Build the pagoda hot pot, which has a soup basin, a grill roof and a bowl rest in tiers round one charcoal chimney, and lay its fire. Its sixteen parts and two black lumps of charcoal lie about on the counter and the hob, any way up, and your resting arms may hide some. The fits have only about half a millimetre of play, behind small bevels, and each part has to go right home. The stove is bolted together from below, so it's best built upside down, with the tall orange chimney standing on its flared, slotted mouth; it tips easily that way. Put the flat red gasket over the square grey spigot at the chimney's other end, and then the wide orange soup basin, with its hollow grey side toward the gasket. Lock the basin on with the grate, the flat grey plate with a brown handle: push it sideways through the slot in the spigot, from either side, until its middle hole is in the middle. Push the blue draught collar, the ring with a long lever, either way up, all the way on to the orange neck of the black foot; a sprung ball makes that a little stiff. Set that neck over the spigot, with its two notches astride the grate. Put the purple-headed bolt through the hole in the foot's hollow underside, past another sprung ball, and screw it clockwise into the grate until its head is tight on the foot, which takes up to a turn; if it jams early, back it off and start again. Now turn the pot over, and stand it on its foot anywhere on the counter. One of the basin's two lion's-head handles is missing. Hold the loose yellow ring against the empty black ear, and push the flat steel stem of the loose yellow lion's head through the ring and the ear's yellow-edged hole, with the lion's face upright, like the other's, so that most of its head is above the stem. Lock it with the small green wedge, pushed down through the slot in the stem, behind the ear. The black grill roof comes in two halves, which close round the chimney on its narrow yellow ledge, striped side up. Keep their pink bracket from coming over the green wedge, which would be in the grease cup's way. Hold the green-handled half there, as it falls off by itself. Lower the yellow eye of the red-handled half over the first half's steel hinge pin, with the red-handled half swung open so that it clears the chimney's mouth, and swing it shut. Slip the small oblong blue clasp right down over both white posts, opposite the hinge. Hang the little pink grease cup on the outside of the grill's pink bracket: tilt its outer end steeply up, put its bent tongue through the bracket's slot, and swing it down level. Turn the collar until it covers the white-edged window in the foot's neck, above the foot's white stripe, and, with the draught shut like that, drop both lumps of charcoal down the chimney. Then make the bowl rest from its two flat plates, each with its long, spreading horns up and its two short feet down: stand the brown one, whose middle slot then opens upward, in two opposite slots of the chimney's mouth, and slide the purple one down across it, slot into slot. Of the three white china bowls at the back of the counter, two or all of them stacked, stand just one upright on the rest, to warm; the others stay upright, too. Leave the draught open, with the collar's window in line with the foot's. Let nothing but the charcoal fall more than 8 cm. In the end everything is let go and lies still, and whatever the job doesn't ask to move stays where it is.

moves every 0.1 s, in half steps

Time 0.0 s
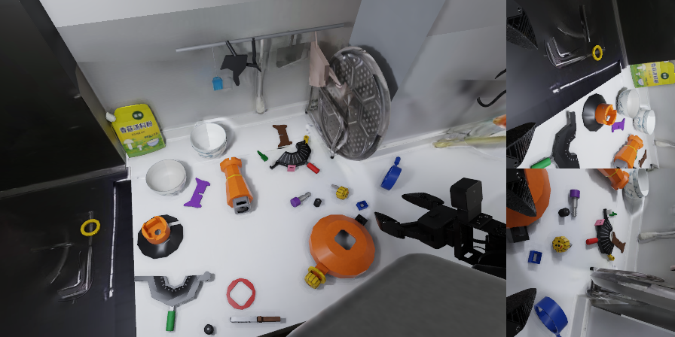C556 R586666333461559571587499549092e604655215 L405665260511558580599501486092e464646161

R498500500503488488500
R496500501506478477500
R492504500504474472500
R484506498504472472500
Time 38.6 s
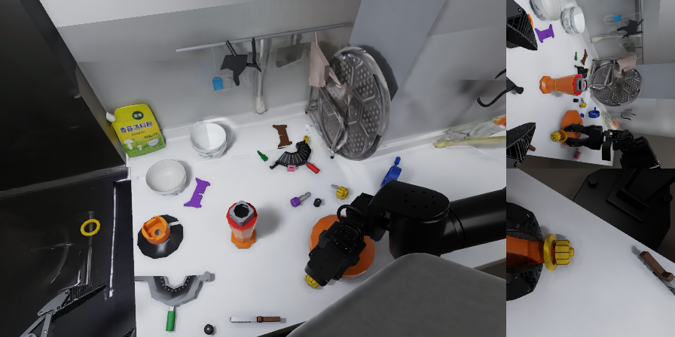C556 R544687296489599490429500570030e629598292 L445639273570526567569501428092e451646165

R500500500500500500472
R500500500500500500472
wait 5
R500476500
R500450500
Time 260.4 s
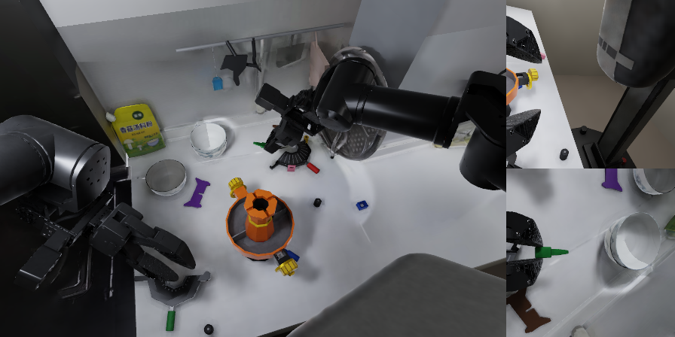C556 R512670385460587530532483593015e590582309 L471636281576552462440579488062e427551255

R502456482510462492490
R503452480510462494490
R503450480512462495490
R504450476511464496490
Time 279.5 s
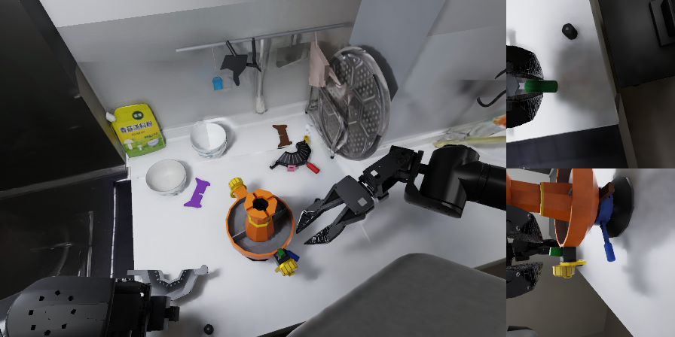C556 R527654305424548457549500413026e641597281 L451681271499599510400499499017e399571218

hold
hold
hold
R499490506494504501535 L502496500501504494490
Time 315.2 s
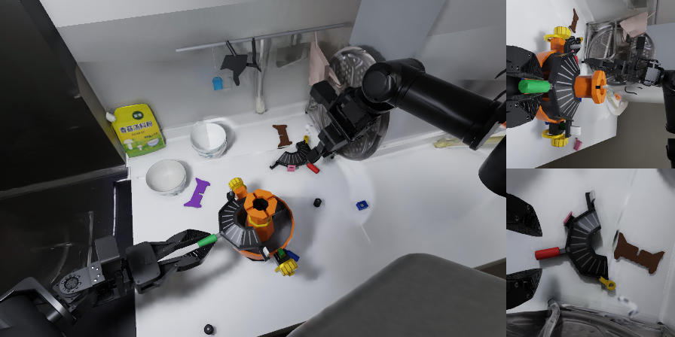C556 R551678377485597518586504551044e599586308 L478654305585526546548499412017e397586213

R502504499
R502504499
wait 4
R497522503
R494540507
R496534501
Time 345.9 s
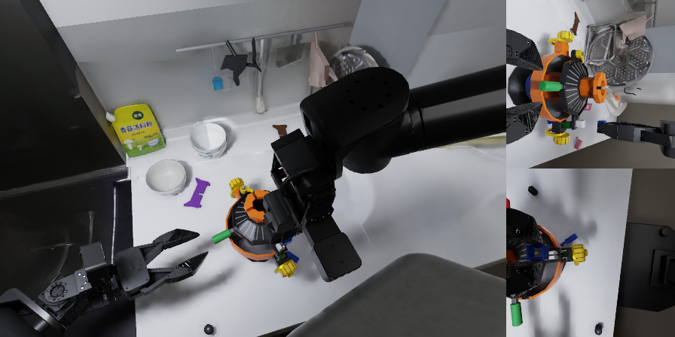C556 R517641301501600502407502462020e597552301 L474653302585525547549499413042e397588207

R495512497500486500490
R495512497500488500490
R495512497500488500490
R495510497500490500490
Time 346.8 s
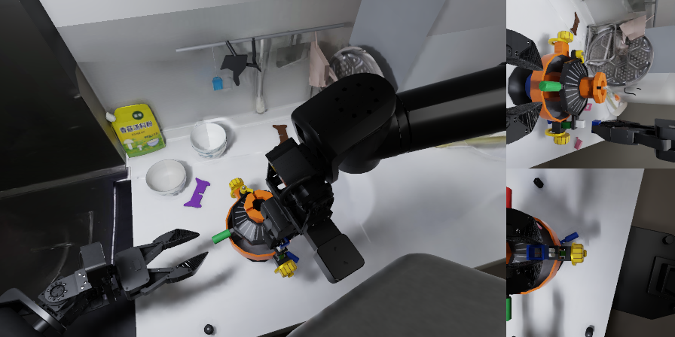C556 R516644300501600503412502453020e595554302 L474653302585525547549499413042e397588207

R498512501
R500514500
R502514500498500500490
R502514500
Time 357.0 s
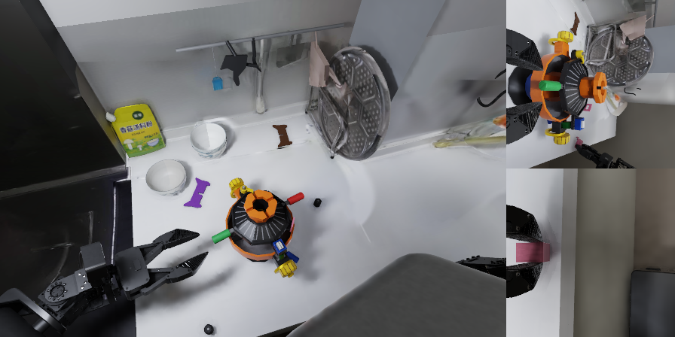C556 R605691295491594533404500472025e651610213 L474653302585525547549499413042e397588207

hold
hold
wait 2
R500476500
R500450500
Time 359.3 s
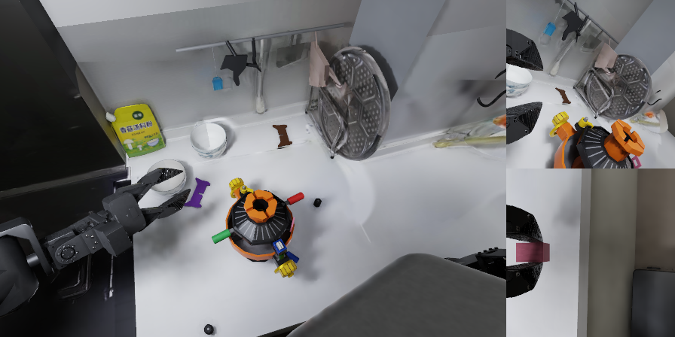C556 R605679295491594533404500472025e654605214 L464638337571523566527578444042e401578229

L537414554557522522500e528476566
L546416540555526519500e530478565
L554424523550528516500e533480561
L555430511543530510500e534482557
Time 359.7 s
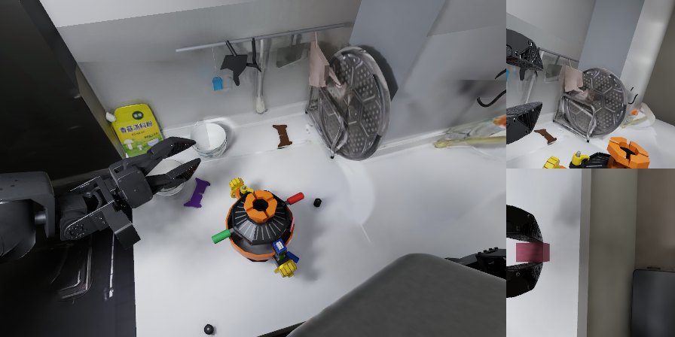C556 R605679295491594533404500472025e654605214 L473621344582508557508597476042e407573241

L553440500535530508500e533484551
L548450497529526507500e533486545
L543460492524524504500e528488537
L535470492518520502500e526492531
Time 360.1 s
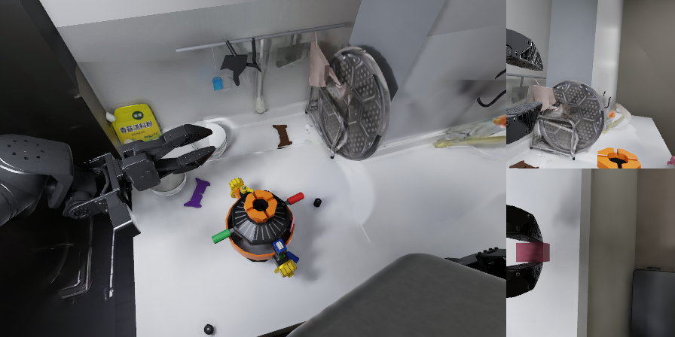C556 R605679295491594533404500472025e654605214 L482611342591501542501600495042e413570249

L524480493514514503500e519494523
L515490495508508502500e511496513
L506494499e506500508
L502496500
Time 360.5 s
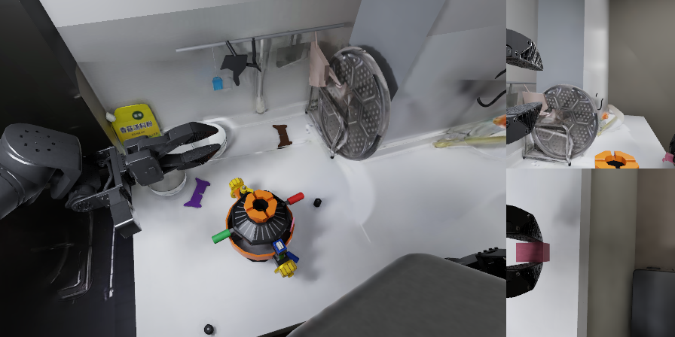C556 R605679295491594533404500472025e654605215 L485610341593500538500600500042e415570252

hold
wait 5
R474462512
R449422525
R438410537
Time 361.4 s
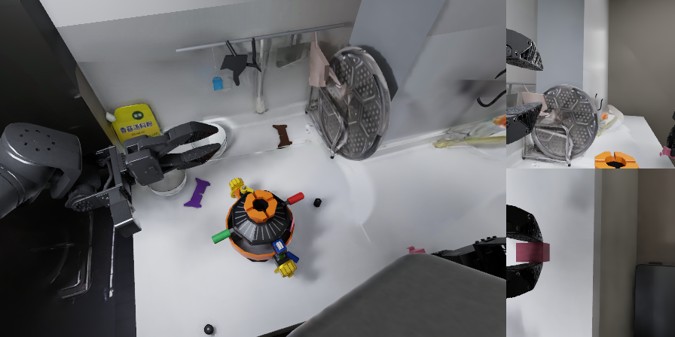C556 R598669298490594533404500472026e656599224 L485609341593500537500600500042e415569252

R436414536
R430416537
R427418540
R422422541
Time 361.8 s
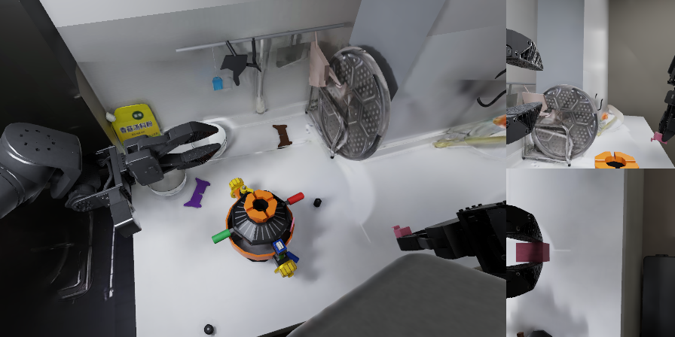C556 R583652305491594532404500472026e657590246 L485609341593500537500600500042e415569252

R422422545
R420424545
R419426547
R415428548506492499490
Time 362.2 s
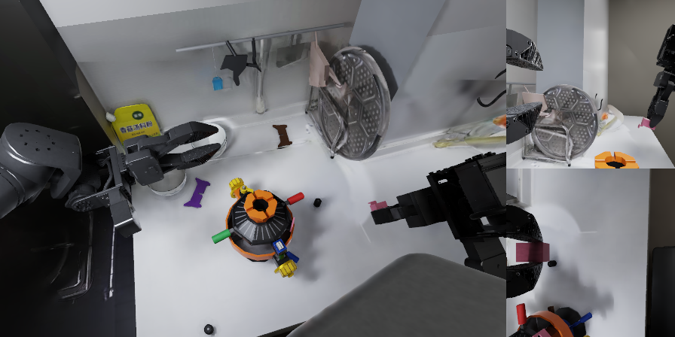C556 R566637313490594532404500471026e650579268 L485609341593500537500600500042e415569252

R413430547508486500490
R422438543515478499490
R431446539520470501490
R436456534521468499490
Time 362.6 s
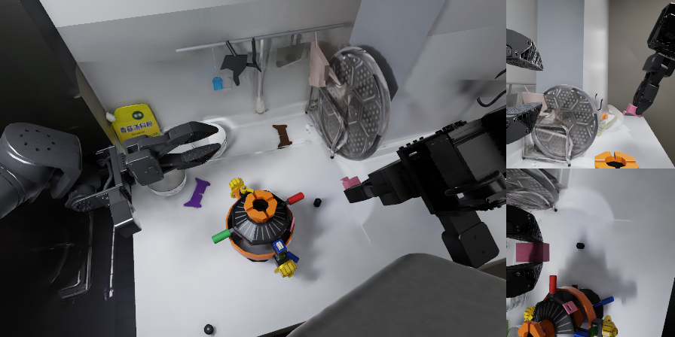C556 R551626321485591540411505454025e640569281 L485609341593500537500600500042e415569252

R441458533523472499490
R462472522514482501490
R460474521515482499490
R448468529523474499490
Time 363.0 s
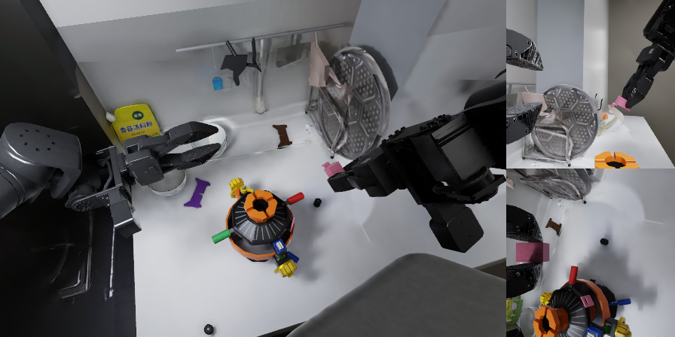C556 R542621326478585548420513441025e635565286 L485609341593500537500600500042e415569252

R463476518516482500490
R465478518516484500490
R450472527523476497490
R442470527526472496490
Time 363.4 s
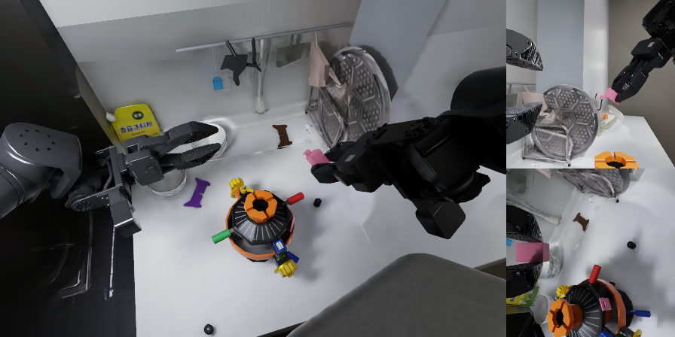C556 R533616331472578556431524432025e629562289 L485609341593500537500600500042e415569252

R445474526528474496490
R447478524530474497490
R448480521528474496490
R450484519528476494490
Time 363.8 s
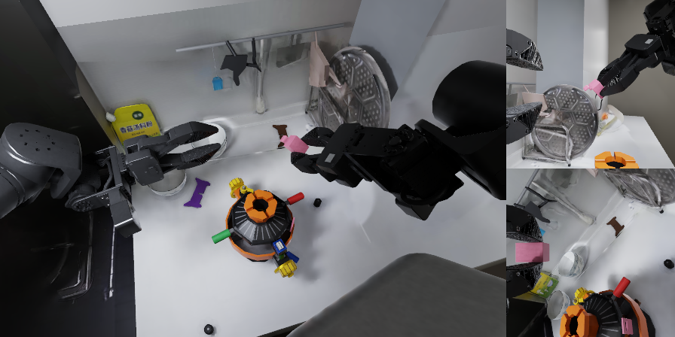C556 R522611337463566565445541427025e624561293 L485609341593500537500600500042e415569252

R452484520530476495490
R453490516530476493490
R456490514532480493490
R458494513530480493490
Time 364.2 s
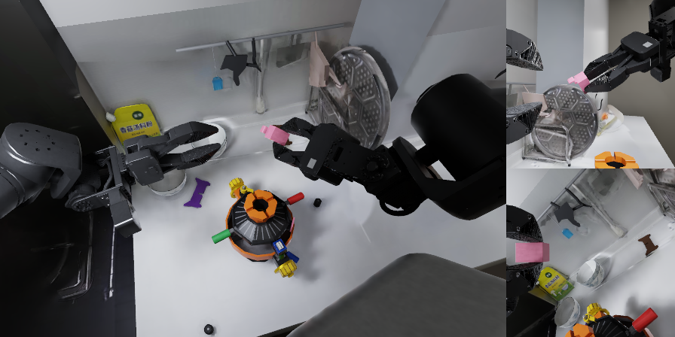C556 R513608342455551573458560432025e619561296 L485609341593500537500600500042e415569252

R462498514531480491490
R466500513533482491490
R465504508531482491490
R470508507531484489490
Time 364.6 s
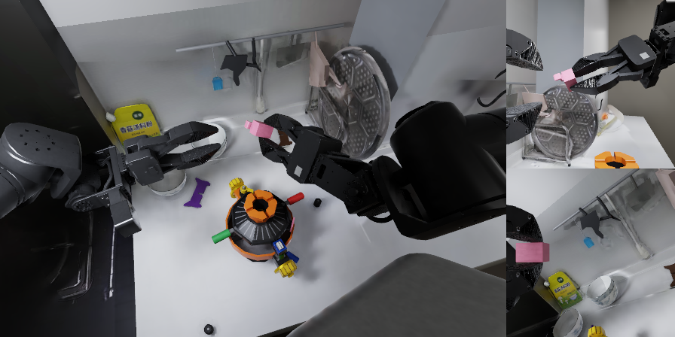C556 R505607345448536578471578445025e615564299 L485609341593500537500600500042e415569252

R473506508532486487490
R485508501518492492490
R485506501518494494490
R482502506527492492490
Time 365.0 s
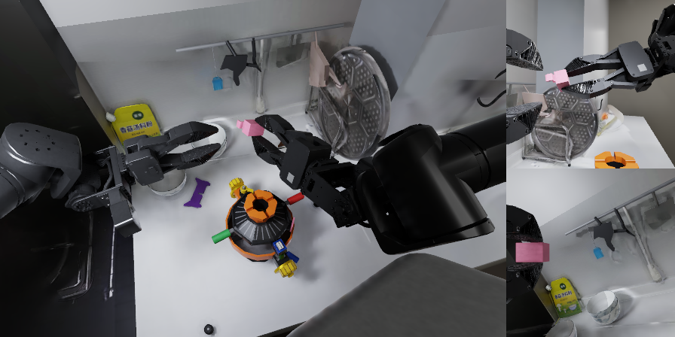C556 R502607347445524580479589459025e611565301 L485609341593500537500600500042e415569252

R487508501518492492490
R489508502516494492490
R489502504523494491490
R489506502523494491490
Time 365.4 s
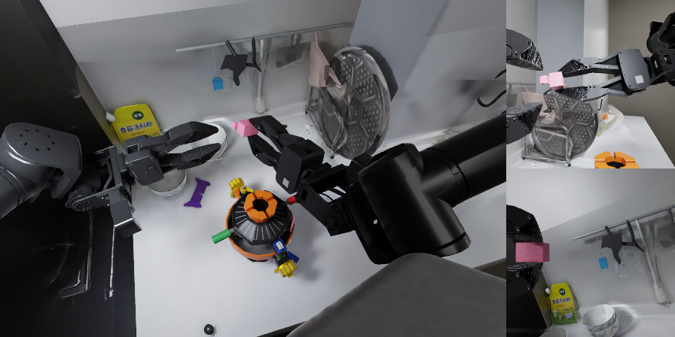C556 R499607348443515581486595472025e607566303 L485609341593500537500600500042e415569252

R491508502526494488490
R489506502532494485490
R492506498535494484490
R494508499533494483490
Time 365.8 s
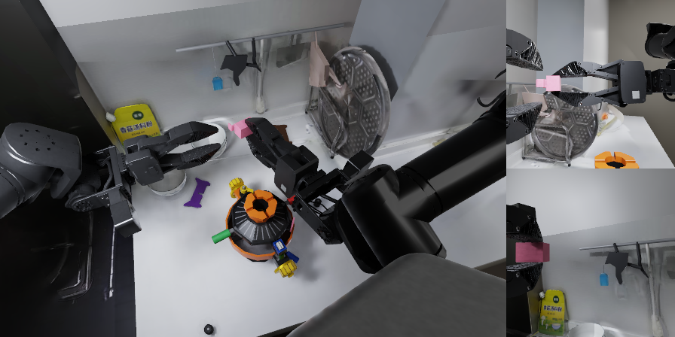C556 R498608349441502581497600496025e602567305 L485609341593500537500600500042e415569252

R496506499517498490490
R500506500
hold
hold
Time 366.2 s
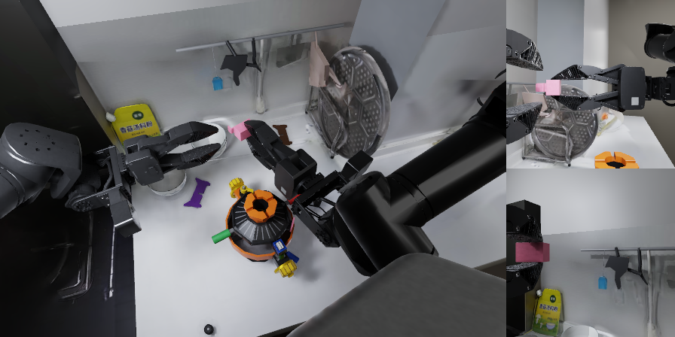C556 R498609348441500580500600500026e599567305 L485609341593500537500600500042e415569252

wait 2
L509502504
L515502506498502500500
L519504507
L517504508
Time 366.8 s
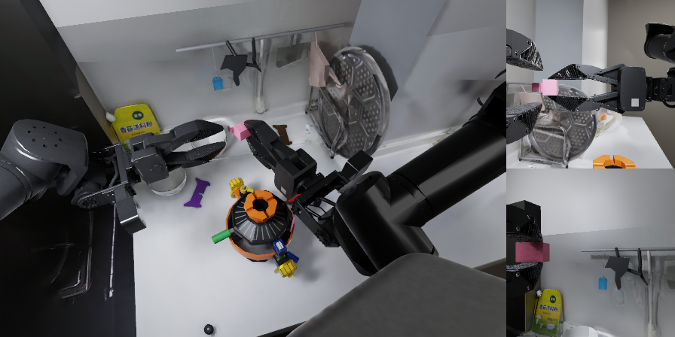C556 R497609349441500580500600500026e599567305 L488609342593500536501600499042e416569254

L513504507
L511504505
L511504505
L514502503
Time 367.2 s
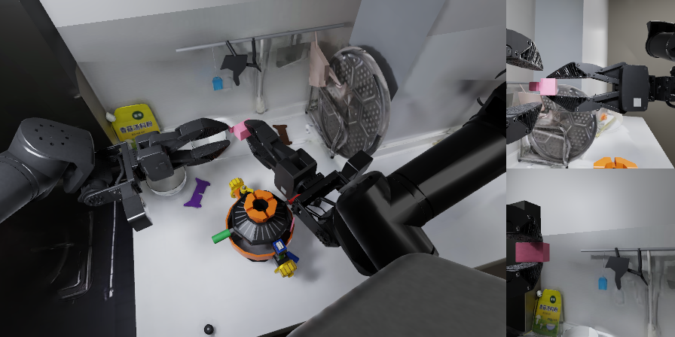C556 R497609349441500580500600500026e599567305 L490609343593500537501600499042e417569255

L512502503
L510502502
L509504504
L510504502
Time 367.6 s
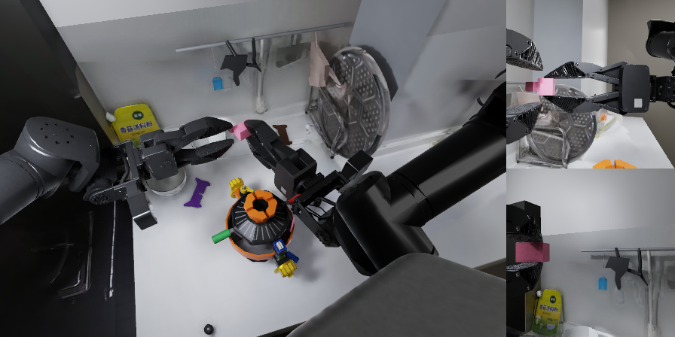C556 R497609349441500580500600500026e599567305 L492610344593500536501600499042e418569255

L508504502
L508502502
L506502501
L508502502
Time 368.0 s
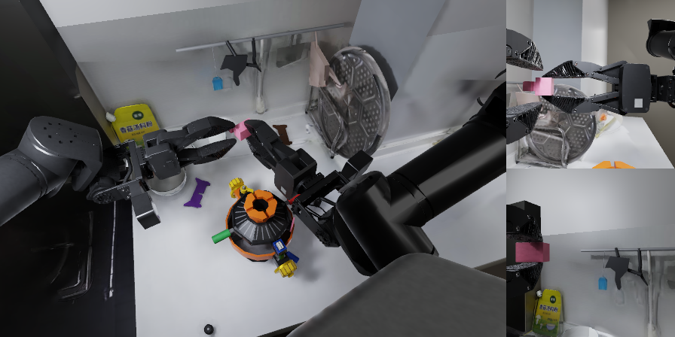C556 R497609349441500580500600500026e599567305 L493610345593500536501600499042e418569256

L507502504
L510502502
L507504504
L508504502
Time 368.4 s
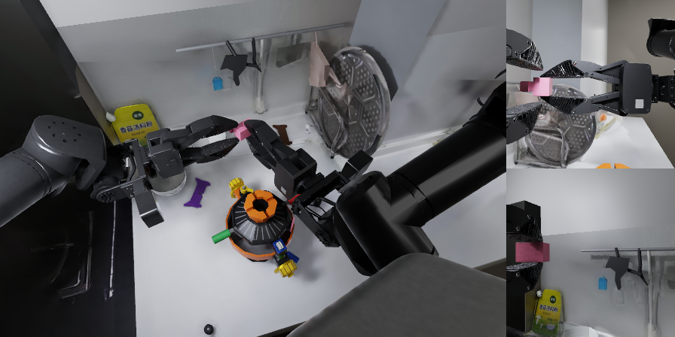C556 R497609349441500580500600500026e599567305 L494610345593500536501600499042e419569257

L507502504
L506502501498502500460
L502502500500502500460
L500502502500500500467
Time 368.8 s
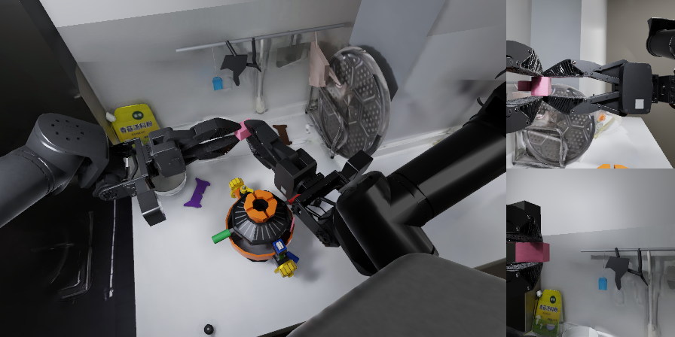C556 R497609349441500580500600500025e599567305 L495610345593500536501600499025e420570257

L500502500500500500476
L500502500500500500476
L500502500500500500476
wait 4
R500500500500500500516
R500500500500500500516
R500498500500500500513
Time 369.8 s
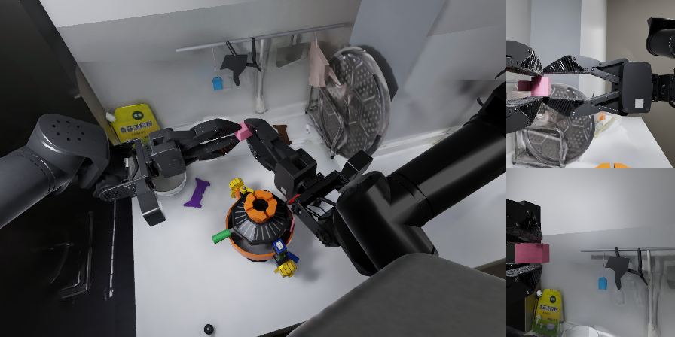C556 R497609349441500580500600500036e599567305 L495610345594500535501600499025e420570257

R500498500500500500506
R500500500
hold
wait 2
R512500482
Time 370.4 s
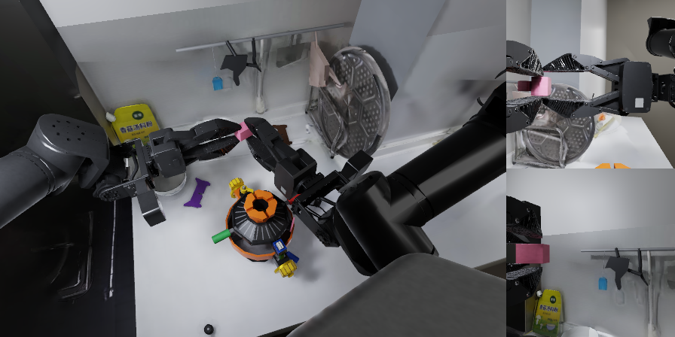C556 R498608348441500581500600500040e600567305 L495610345594500535501600499025e420570257

R524500469
R523502464
R513502480
R510502484e503488497
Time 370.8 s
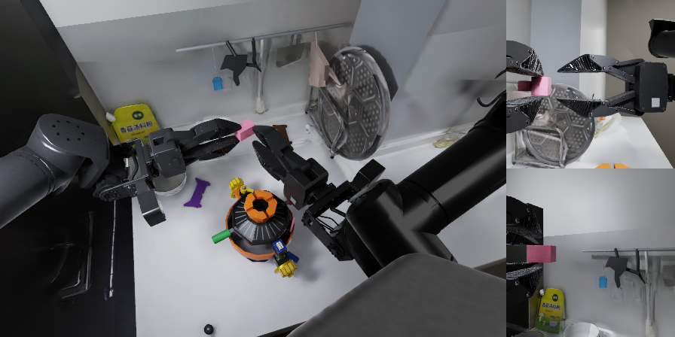C556 R502608343441500581500600500040e602568305 L495610345593500535501600499025e420570257

R512500482e501486496
R510500482
R508500485
R509500490
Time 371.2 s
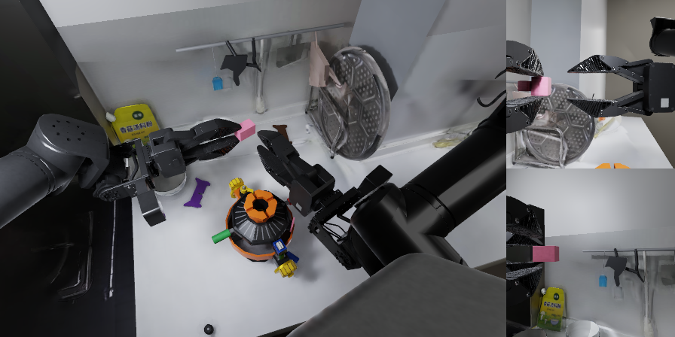C556 R504608340441500581500600500040e602566305 L495610345593500535501600499025e420570257

R509500490
R509502490e499486496
R507502489e497482495
R504500493
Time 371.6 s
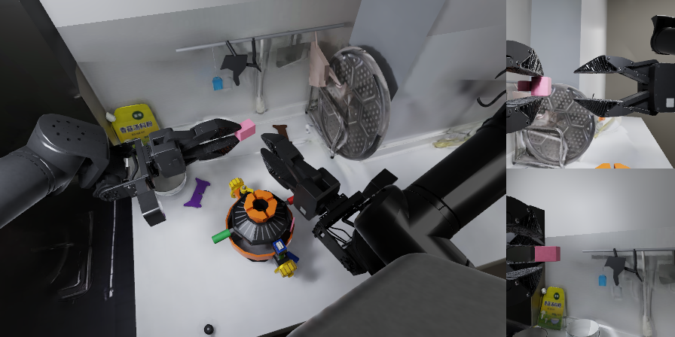C556 R505608338441500581500600500040e602565304 L495610345593500535501600499025e420570257

R501500494
hold
hold
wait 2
R500500500491496512505
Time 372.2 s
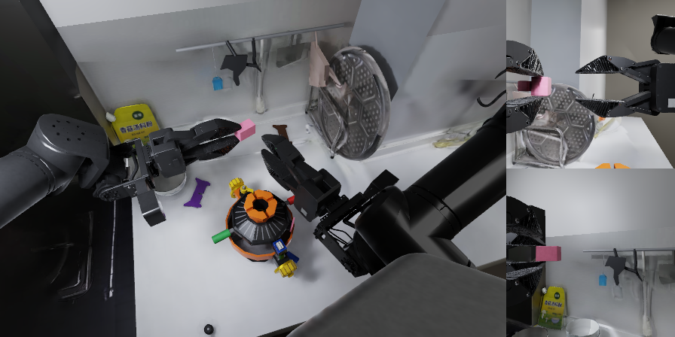C556 R505608337440500580498600499040e604565304 L495610345593500535501600499025e420570257

R500500500480492524505
R506504501475494527500
R506502501473494529500
R506504501473494529500
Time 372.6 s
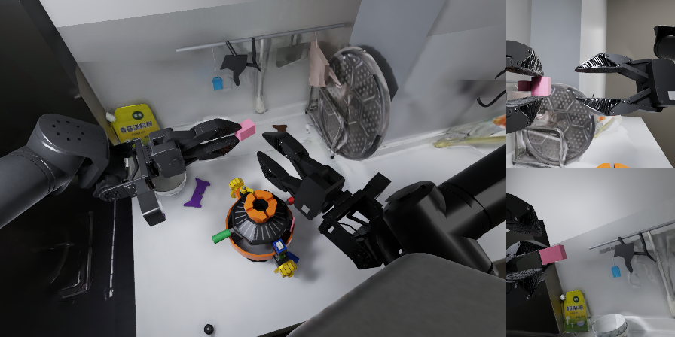C556 R505608337435501576478596480044e616568300 L495610345593500535501600499025e420570257

R508504502473494527500
R506506499472494524500
R508504500472494524500
R506504499471494526500
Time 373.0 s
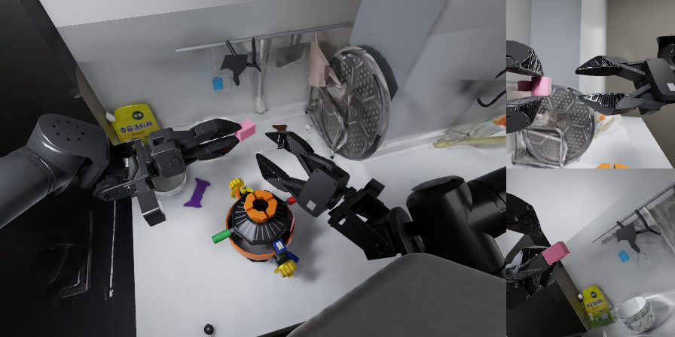C556 R505608336430503572462584460044e628573294 L495610345593500535501600499025e420570257

R508506502471494526500
R509506504470494524500
R511506505470496524500
R509502504470496524500
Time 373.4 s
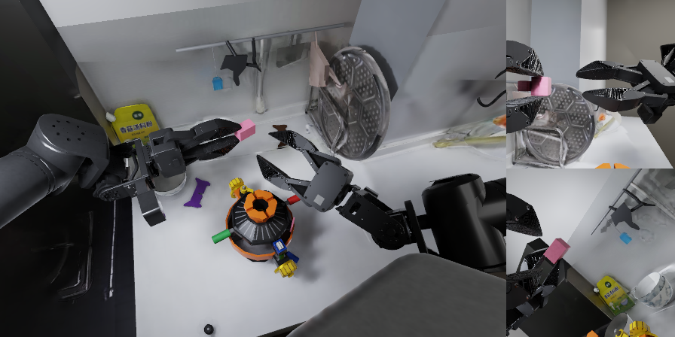C556 R506608336426505567451564441044e636578288 L495610345593500535501600499025e420570257

R508504502468494521500
R508502502468494521500
R508502502470496524500
R508502502468496521500
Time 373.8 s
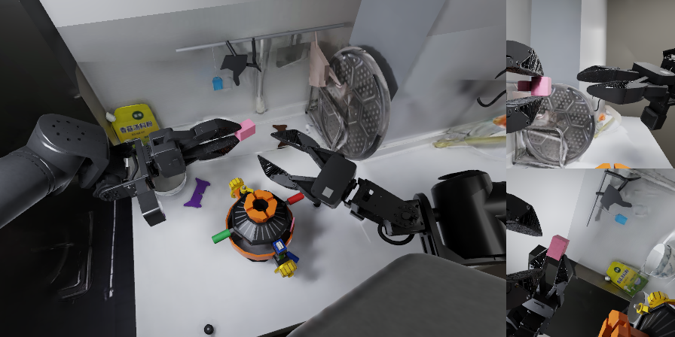C556 R507608335422507562446540426044e641581283 L495610345593500535501600499025e420570257

R508506500466494521500
R510498502468494521500
R510504502467496519500
R510500502467496519500
